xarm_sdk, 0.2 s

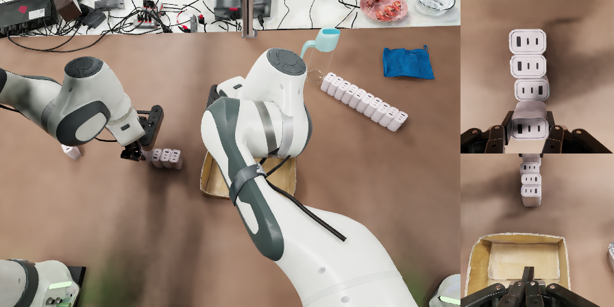R 358 58 135, 5 34 -94, 99 -14 0, 0. L 388 320 61, -1 0 -100, -99 14 1, 44. Camera 7 0 782, 46 7 -89, 4 -100 -5
right.set_servo_cartesian([358.0, 57.8, 135.0, 179.9, -19.9, 82.3])
right.set_gripper_position(0)
left.set_servo_cartesian([388.4, 319.8, 61.4, 179.7, 0.1, -98.1])
left.set_gripper_position(425)

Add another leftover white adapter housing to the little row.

right.set_servo_cartesian([357.8, 57.6, 135.1, 179.8, -19.9, 82.3])
left.set_servo_cartesian([386.7, 312.7, 52.1, 179.8, -1.6, -98.5])
left.set_gripper_position(36)
